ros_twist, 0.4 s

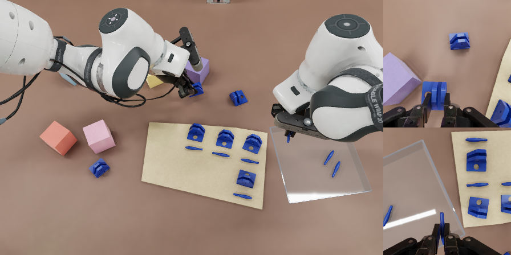R 405 -178 99, -5 6 -100, 24 97 5, 8. L 554 83 62, 15 -40 -91, -95 -32 -1, 19. Camera 2 13 876, 46 7 -88, 5 -100 -5

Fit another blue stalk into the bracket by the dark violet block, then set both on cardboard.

right_twist: {linear: {x: 0.019, y: 0.049, z: 0.096}, angular: {x: 0.31, y: 0.67, z: -1.62}}
right_gripper: {position: 0.000}
left_twist: {linear: {x: -0.043, y: 0.017, z: 0.086}, angular: {x: -0.04, y: -0.02, z: 0.05}}
left_gripper: {position: 0.000}
